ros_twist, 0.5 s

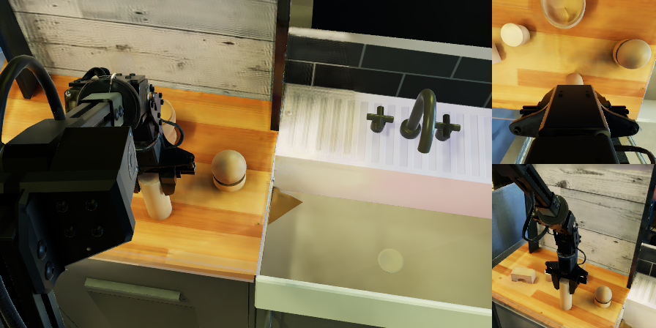R 303 64 161, 2 0 -100, 15 -99 0, 29. Camera 3 -103 764, 49 10 -87, 20 -98 0

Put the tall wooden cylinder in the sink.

twist: {linear: {x: 0.017, y: -0.046, z: 0.095}, angular: {x: 0.02, y: -0.10, z: -0.01}}
gripper: {position: 0.017}
